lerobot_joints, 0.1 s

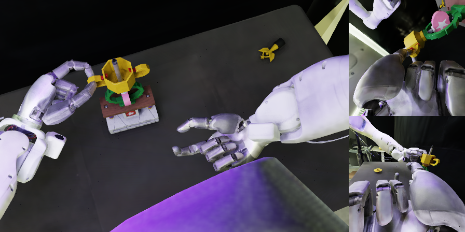R joints 122 -28 -79 108 86 38 -19, 360 -53 196, 33 91 25, 48 -39 78, 36, tips -32 -73 202, -27 -116 199, -14 -76 99, 6 -79 90, 22 -88 79. L joints 69 -42 -2 67 -38 1 39, 536 68 228, -8 -100 -4, 100 -8 -1, 9, tips -40 87 192, -38 103 191, -18 73 100, 1 74 93, 22 80 85. Camera 187 29 789, 35 -14 -93, -37 -93 0
{"right_j1.pos": 121.7, "right_j2.pos": -28.4, "right_j3.pos": -79.4, "right_j4.pos": 107.7, "right_j5.pos": 85.7, "right_j6.pos": 37.8, "right_j7.pos": -19.4, "right_grip.pos": 39, "right_thumb_x.pos": -31.8, "right_thumb_y.pos": -72.8, "right_thumb_z.pos": 201.6, "right_index_x.pos": -26.9, "right_index_y.pos": -115.8, "right_index_z.pos": 198.8, "right_middle_x.pos": -13.6, "right_middle_y.pos": -76.4, "right_middle_z.pos": 99.5, "right_ring_x.pos": 5.9, "right_ring_y.pos": -79.0, "right_ring_z.pos": 90.2, "right_little_x.pos": 22.2, "right_little_y.pos": -87.8, "right_little_z.pos": 79.2, "left_j1.pos": 68.9, "left_j2.pos": -41.6, "left_j3.pos": -1.6, "left_j4.pos": 67.0, "left_j5.pos": -37.8, "left_j6.pos": 1.1, "left_j7.pos": 39.1, "left_grip.pos": 9, "left_thumb_x.pos": -39.6, "left_thumb_y.pos": 87.2, "left_thumb_z.pos": 191.8, "left_index_x.pos": -37.7, "left_index_y.pos": 102.9, "left_index_z.pos": 190.9, "left_middle_x.pos": -18.3, "left_middle_y.pos": 73.3, "left_middle_z.pos": 99.9, "left_ring_x.pos": 1.0, "left_ring_y.pos": 74.2, "left_ring_z.pos": 93.0, "left_little_x.pos": 21.6, "left_little_y.pos": 80.3, "left_little_z.pos": 85.3}

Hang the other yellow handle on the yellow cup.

{"right_j1.pos": 121.7, "right_j2.pos": -28.4, "right_j3.pos": -79.4, "right_j4.pos": 107.7, "right_j5.pos": 85.7, "right_j6.pos": 37.8, "right_j7.pos": -19.4, "right_grip.pos": 41, "right_thumb_x.pos": -31.8, "right_thumb_y.pos": -73.1, "right_thumb_z.pos": 201.5, "right_index_x.pos": -26.8, "right_index_y.pos": -115.3, "right_index_z.pos": 198.6, "right_middle_x.pos": -13.6, "right_middle_y.pos": -76.4, "right_middle_z.pos": 99.5, "right_ring_x.pos": 5.9, "right_ring_y.pos": -79.0, "right_ring_z.pos": 90.2, "right_little_x.pos": 22.2, "right_little_y.pos": -87.8, "right_little_z.pos": 79.2, "left_j1.pos": 63.4, "left_j2.pos": -40.2, "left_j3.pos": 6.0, "left_j4.pos": 65.2, "left_j5.pos": -40.8, "left_j6.pos": 3.4, "left_j7.pos": 39.5, "left_grip.pos": 0, "left_thumb_x.pos": -39.6, "left_thumb_y.pos": 87.1, "left_thumb_z.pos": 191.8, "left_index_x.pos": -37.6, "left_index_y.pos": 102.8, "left_index_z.pos": 190.8, "left_middle_x.pos": -18.3, "left_middle_y.pos": 73.3, "left_middle_z.pos": 99.9, "left_ring_x.pos": 1.1, "left_ring_y.pos": 74.1, "left_ring_z.pos": 93.1, "left_little_x.pos": 21.6, "left_little_y.pos": 80.3, "left_little_z.pos": 85.3}
